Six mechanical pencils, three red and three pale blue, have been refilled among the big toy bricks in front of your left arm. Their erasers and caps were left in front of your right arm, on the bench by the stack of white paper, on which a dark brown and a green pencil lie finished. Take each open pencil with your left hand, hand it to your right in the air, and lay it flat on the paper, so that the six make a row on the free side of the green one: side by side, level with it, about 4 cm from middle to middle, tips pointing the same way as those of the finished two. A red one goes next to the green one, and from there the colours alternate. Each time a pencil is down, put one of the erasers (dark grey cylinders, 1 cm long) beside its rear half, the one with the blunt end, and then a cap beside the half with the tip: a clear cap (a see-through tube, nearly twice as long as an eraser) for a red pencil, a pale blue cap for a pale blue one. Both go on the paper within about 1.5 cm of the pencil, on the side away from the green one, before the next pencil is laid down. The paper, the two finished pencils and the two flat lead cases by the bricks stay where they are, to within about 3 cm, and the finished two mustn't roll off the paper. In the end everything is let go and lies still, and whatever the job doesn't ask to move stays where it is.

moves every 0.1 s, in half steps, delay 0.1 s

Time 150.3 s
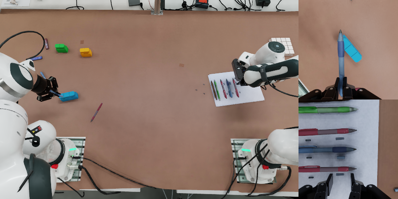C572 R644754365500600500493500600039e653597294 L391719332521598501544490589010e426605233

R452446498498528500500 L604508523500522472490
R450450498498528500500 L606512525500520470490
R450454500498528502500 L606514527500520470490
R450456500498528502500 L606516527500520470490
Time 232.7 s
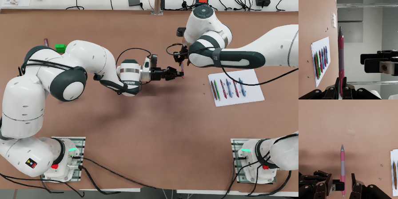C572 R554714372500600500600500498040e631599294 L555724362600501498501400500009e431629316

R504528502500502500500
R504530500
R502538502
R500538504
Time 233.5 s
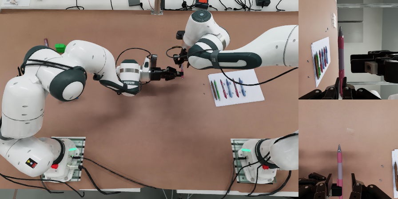C572 R555720372501600499600499498040e631601296 L554724362600501499501400500009e431629316

R500520506
R500518506
R500518506
R500518506
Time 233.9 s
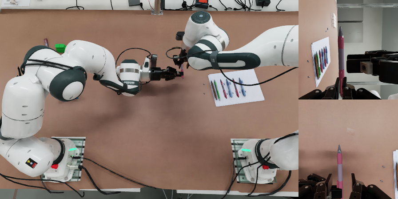C572 R555722372501600499600499498040e630601297 L554724362600501499501400500009e431629316

R500516506
R500516506
R500514506
R500514506
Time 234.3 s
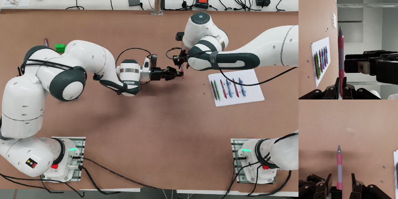C572 R555722372501600499600499498040e630602297 L554724362600501499501400500009e431629316

R500512506
R500512504
R500512504
R500514504
R502512504
R500510502
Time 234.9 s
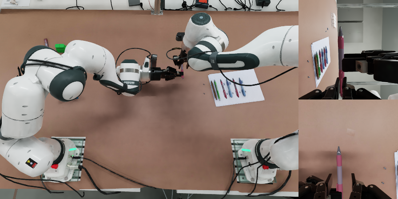C572 R555724372500600499600500498040e630602298 L554724362600501499501400500009e431629316

R498506500
R496504500
R498504500
R498504500
hold
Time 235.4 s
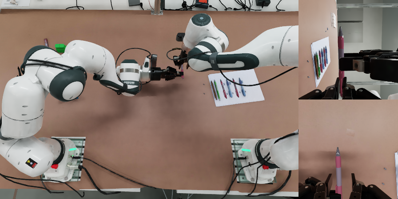C572 R555724372500600500600500497040e630602298 L554724362600501499501400500009e431629316

hold
hold
hold
hold
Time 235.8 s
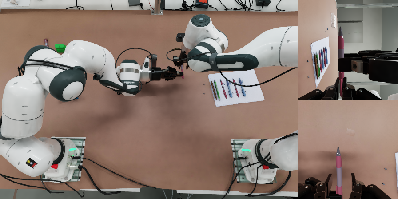C572 R555725372500600500600500497040e630602298 L554724362600501499501400500009e431629316

hold
R500498500500500500460
R500498500500500500460
R500498500500500500461
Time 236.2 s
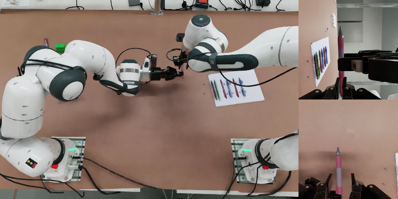C572 R555725372500600500600500497030e630602298 L554724362600501499501400500009e431629316

R500498500500500500479
R504500500498500498490
R506500500498500498490
R506500500498500498490
R504500500
R504500500
R504500500
R504500500
R504500500 L500502500500500500527
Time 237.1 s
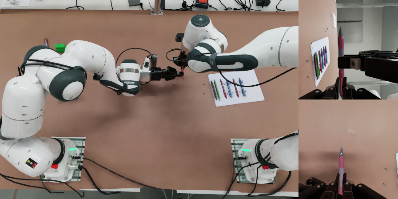C572 R554725372500600500600500498009e630602298 L555723362600500498500400500009e431629316

R504500500 L500502500500500500527
R504500502 L498502502500500500527
R498498504 L500502500500500500517
R490498504 L502502498500500500505
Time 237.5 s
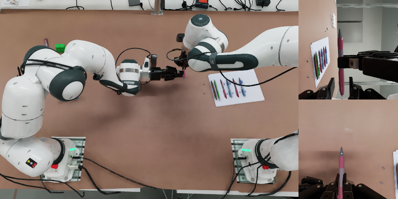C572 R556725372502600499600498497009e630602298 L554723363600500499500400500033e431629317

R486498502 L502502496
R488498502 L504502496
R488498500 L504500496
R490500500 L504500498
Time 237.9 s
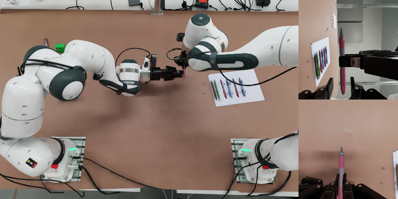C572 R556725373501600499600499497009e630602298 L554724363600500499500400501036e431629317

R492502498 L504500498
R496502500
hold
R522502498 L480500500
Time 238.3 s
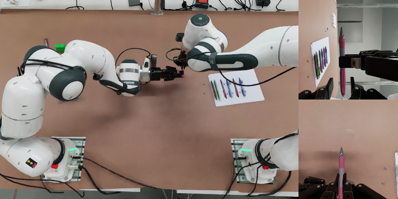C572 R555725372500600500600500497009e630602298 L554724362600500499500400501036e431629317

R542502498 L458500502
R570504497 L428500503
R594506491 L404496505
R610504483500498500490 L388490505512502508500
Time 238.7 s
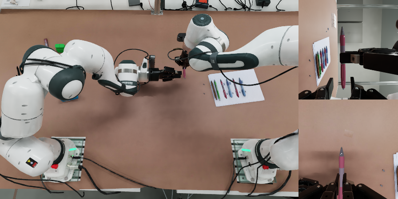C572 R558726374500600499600500498009e631602298 L551725362600500499500400501036e429629317

R616500475 L380484501522502516500
R616496469502498502490 L382476497530504522500
R612496465 L382472493532504524500
R612498463500500502490 L384474491534504526500
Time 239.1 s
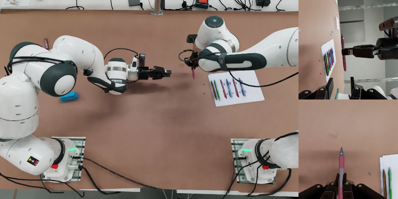C572 R572730374501600500600499501009e635600296 L536726365600505498505400492036e423624317

R612500461 L382478493534504528500
R610502463500500502490 L382480495534504528500
R608502463 L382482497534506528500
R608504465502500504490 L382482499532506526500
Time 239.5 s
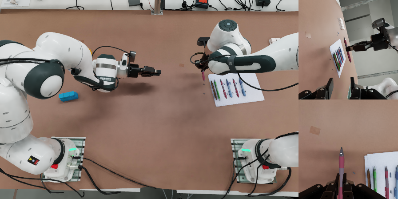C572 R586732372501600499600499503009e638597291 L521725365599517498516404476036e418615312

R608502465 L382482499532506526500
R608502465500500502490 L384480501532506526500
R608502463 L384480501534508526500
R606502465 L384478501534510526500
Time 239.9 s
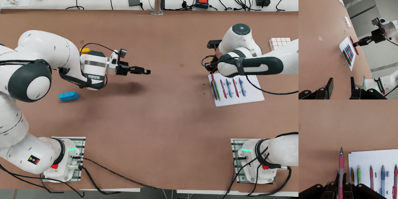C572 R600735370501600499600499506009e641595288 L506725366596529497526412461036e412608306

R604502465502502504490 L384478501532510526500
R604502465 L384478501532510526500
R604502465502500504490 L384478503532510524500
R604502465 L386478503532512524500
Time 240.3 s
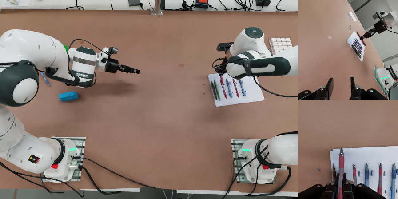C572 R614738368501600499600499507009e644594286 L491725367591541497533422446036e407603301

R602502465 L386478503532512524500
R602502465502502502490 L386478503530512524500
R600502465 L386478503530514524500
R600502465502500502490 L386476503530514524500
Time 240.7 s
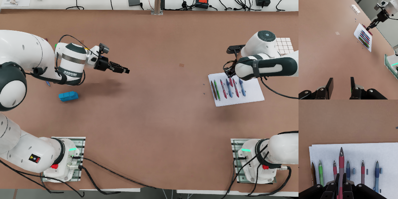C572 R629741366501600499600499509009e647593285 L476725368586552496536435433036e402599296

R600502465 L386476505530514524500
R600502465 L388476505530516524500
R598502465504502502490 L388476503530516522500
R598504465 L388476505530518522500
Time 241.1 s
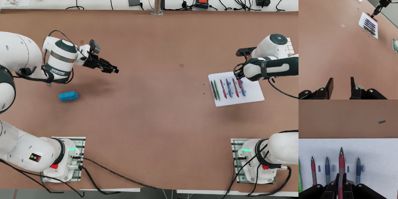C572 R643744364501600498599499511009e650593285 L461724369578562496536449422036e398596291

R596508465502500502490 L388476505528518522500
R590516467 L388476505528518522500
R582524469 L390476505528518522500
R556522474 L420478503520512516500
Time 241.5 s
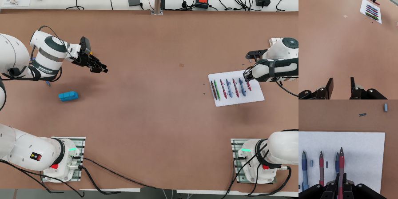C572 R656747362501600499599499513009e652593285 L446724370571571496532463413036e394594287

R532532478502502502490 L428478501518510516500
R514538482 L434480501518510514500
R508534484 L444482504516508512500
R508530484 L444480504514508510500
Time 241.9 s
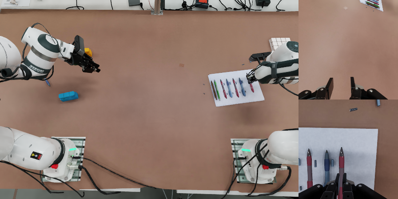C572 R661751361501600500599499513009e654594288 L436723370565576496528471408036e392593284

R510526484 L448480504514506510500
R510518486 L452480504512506510500
R512514488 L458480504512504508500
R512512488 L462480502512504508500
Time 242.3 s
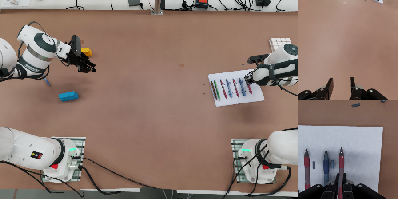C572 R660754361500600500599500513009e655596292 L431723371562579496524476406036e391593283

R514510488 L464480502510504506500
R514508490 L466480502510502506500
R514508490 L466480502510502506500
R514506490 L472480502508500504500
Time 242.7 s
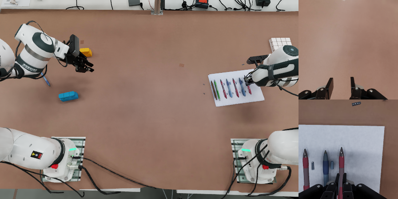C572 R660756360500600500599500513009e655597293 L428723371560580496522479405036e390593282

R514506490 L476480500508500502500
R514504490 L480480500506498502500
R514504490 L482480500506498502500
R512504490 L484480500506498502500
